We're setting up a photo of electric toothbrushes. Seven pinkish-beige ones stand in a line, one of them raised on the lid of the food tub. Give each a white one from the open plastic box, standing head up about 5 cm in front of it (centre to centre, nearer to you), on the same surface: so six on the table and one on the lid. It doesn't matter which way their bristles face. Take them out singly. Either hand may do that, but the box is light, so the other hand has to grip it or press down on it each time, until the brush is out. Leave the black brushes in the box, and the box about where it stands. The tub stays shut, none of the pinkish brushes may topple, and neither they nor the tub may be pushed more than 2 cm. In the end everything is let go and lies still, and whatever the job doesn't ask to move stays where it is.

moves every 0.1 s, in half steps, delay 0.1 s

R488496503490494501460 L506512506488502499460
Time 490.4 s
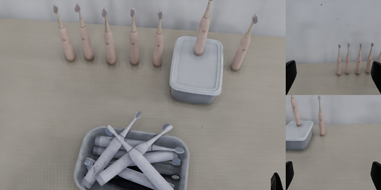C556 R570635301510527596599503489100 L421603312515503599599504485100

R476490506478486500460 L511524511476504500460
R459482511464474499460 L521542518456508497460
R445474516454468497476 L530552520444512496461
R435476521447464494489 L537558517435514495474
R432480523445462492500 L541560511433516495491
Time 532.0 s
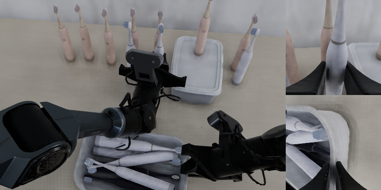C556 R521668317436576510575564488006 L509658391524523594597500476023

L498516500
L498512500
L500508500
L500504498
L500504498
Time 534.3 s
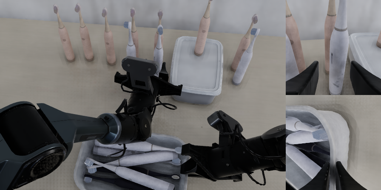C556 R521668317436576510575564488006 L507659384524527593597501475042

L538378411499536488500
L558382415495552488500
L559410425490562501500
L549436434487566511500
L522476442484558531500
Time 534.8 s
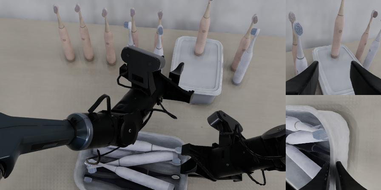C556 R521668317436576510575564488006 L516637367553528580585494447042

L500504444483550547500
L478528443485542563500
L466538446487538569500
L456538449491534571500
L450538452495532571500
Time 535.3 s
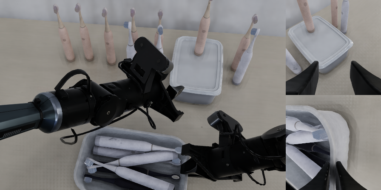C556 R521668317436576510575564488006 L514641355560559554560511421042

L444536450495532571500
L444532444495534571500
L445528436491538569500
L445522430491542569500
L439518430487544567500
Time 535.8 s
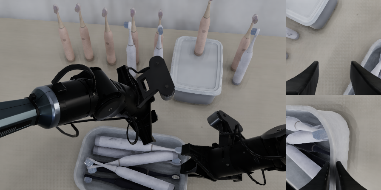C556 R521668317436576510575564488006 L502650345533587537529529409042

L433516431485544567500
L435516441484538559500
L440522448486534553500
L457532465489524537500
L474538478492518525500
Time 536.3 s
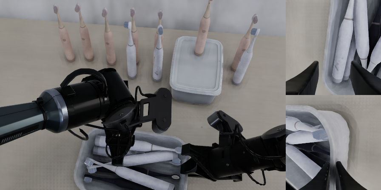C556 R521668317436576510575564488006 L488654333502597523492523403042

L489528489497510512500
L493518490496506506500
L497510492
L501506492
L501506492
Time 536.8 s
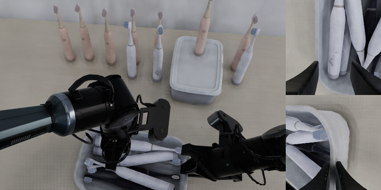C556 R521668317436576510575564488006 L486657332496598521487521403042

L501506492
L502504494
L502502496
L502502496
hold
hold
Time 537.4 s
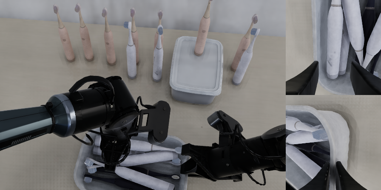C556 R521668317436576510575564488006 L486658331495598521485520403042

hold
hold
L504514502502500502489
L506530502502498506489
L506540504502498506494
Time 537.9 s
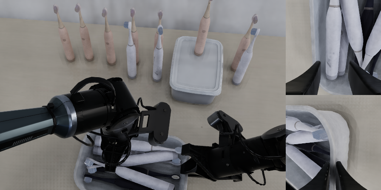C556 R521668317436576510575564488006 L486659331495598521485520403034

L502544506502498506500
L501536510
L501530510
L499524512
L499522514
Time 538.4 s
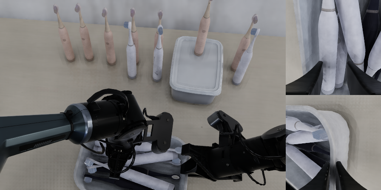C556 R521668317436576510575564488006 L487667331491598520484519403031

L497520514
L497524514
L497524510
L493520509
L492512507
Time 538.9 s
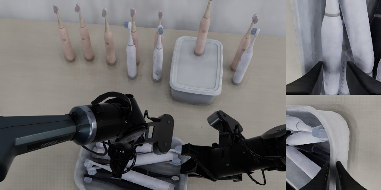C556 R521668317436576510575564488006 L487671332492597522483520403031

L493502509
L495500508
L495500508
L495500508
L494500506
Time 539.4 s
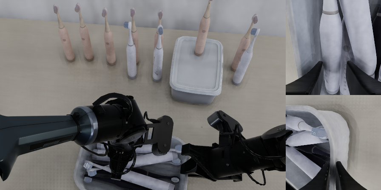C556 R521668317436576510575564488006 L487672332492597521483519403031

L496498504
hold
hold
hold
L500508502
L500516504
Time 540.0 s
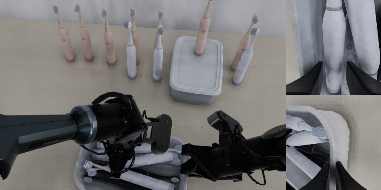C556 R521668317436576510575564488006 L486672333491597521484520403031

L500520506
L498522504
L498518502
L496518498
L494516496
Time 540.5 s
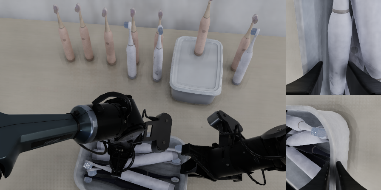C556 R521668317436576510575564488006 L487673334493597523484522404031

L494516494
L494516494
L496516494
L496516494
L496514496
L496514496
L496514496
L496514496
L496514496
L496514496
L496514496
L496514496
L496514496
L496514496
L496514496496500502479
L496514496496500502480
L496512498498500502487
L496512498498500502488
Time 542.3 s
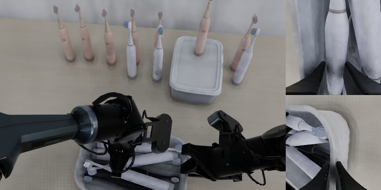C556 R521668317436576510575564487006 L487673334493597523485521404023

L496512498498500502488
L496512498
L496512498
L496512498
L496512498
L496512498
L496512498
L496512498
L496512498
L496512498
L496512498
L496512498
L496512498
L496512498
L496512498498500502514
L496512498498500502506
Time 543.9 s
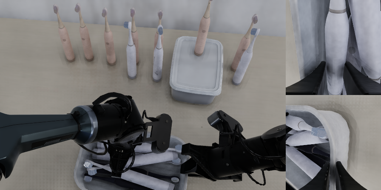C556 R521668317436576510575564487006 L487673334493597523485521404025

L496512498
L493514492
L496514494
L496512494
L496512494
L494518496
L494522496
L494524496
L494526496
L494526496
L494524496
L494524496
L494526496
L494526496
L494526496
L494524496
L494524496
L494526496
L494524496
L494524496
L494524496
L494526496
L494524496496500502481
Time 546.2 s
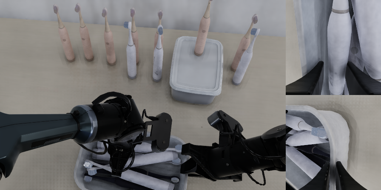C556 R521668317436576510575564487007 L487673335493597523485522404029

L494524496496500502481
L494524500498500502487
L494524500498500502487
L494524500498500502487
L494524500
L494524500
L494524500
L494524500
L494524500
L494524500
L494524500
L494524500
L494524500
L494524500
L494524500
L494524500
L494524500
L494504500
L494486500
L494470500
L492452501
L494432500
L498412502
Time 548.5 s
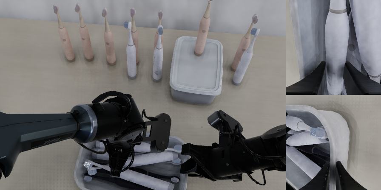C556 R521668317436576510575564487007 L486672334491597521484520403023

L504422504
L508444503
L508462501
L508468501
L508468501
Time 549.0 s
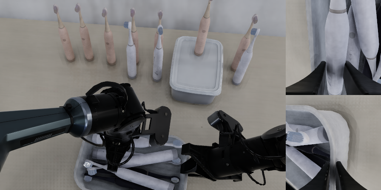C556 R521668317436576510575564487007 L485666334490597521483519403023

L508468501
L508474501
L506482502
L502492502
hold
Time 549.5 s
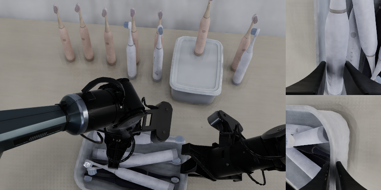C556 R521668317436576510575564487006 L486662334492597522484521403023

hold
hold
L500486500
L500472500
L502452502497500492490
L502440504497500484490
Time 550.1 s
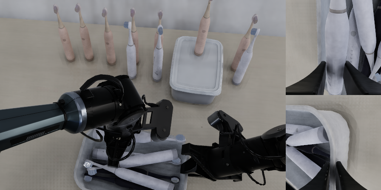C556 R521668317436576510575564487006 L486659335492597522484520403023

L541436511495500460490
L579436516496498442490
L612430524499496430490
L631422532502494424490
L631412542506492421490
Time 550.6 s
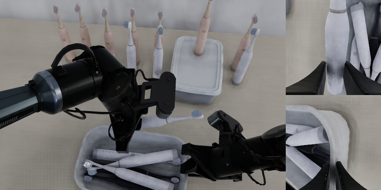C556 R521668317436576510575564487006 L498646337522596518493520402023

L630404551508488421490
L623398559512482423490
L617398566512478425490
L606406574513470427490
L596414581513464429490
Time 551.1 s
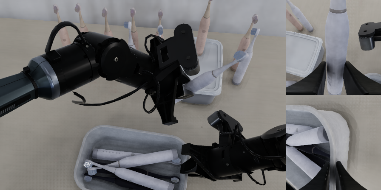C556 R521668317436576510575564487006 L523627346565571527515523404023

L583430588513456433490
L571442591511448437490
L550474585506440445490
L532500582502434452490
L505534574499428464490
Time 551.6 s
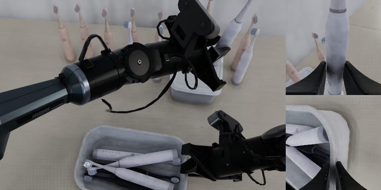C556 R521668317436576510575564487006 L538616363575536555554515417023

L483558567496422474490
L466568549495428486490
L456568533494436494490
L459556517496452500490
L465542509496464502490
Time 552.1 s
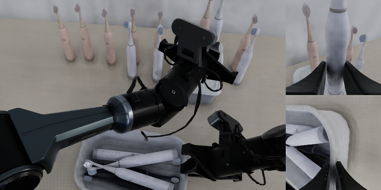C556 R521668317436576510575564487006 L535629374546530584587503451023

L478524504500480502490
L490510501502490502490
hold
hold
hold
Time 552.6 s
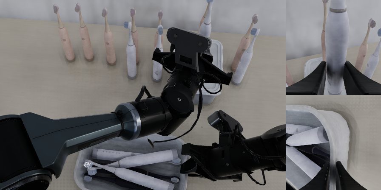C556 R521668317436576510575564487006 L531632375536532588592503461023

hold
hold
hold
hold
hold
